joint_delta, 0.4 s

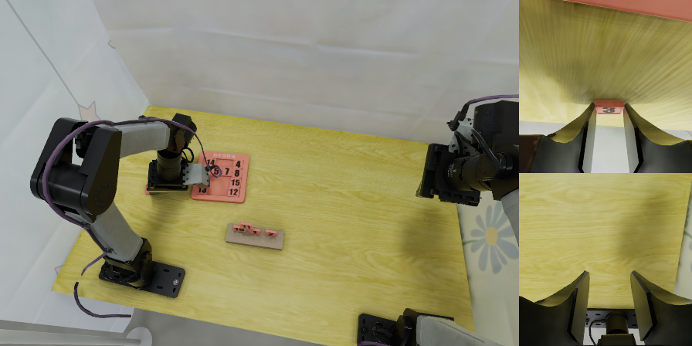R joints 5 73 77 -66 1 4, 264 -285 211, 46 3 -89, 2 -100 -2, 45. L joints -3 97 50 -49 -14 67, 227 371 12, -10 25 -96, -94 -33 1, 28. Camera -86 -3 781, 48 11 -87, 23 -97 0

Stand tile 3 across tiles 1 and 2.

R500500500500500500501 L437436545436504381489
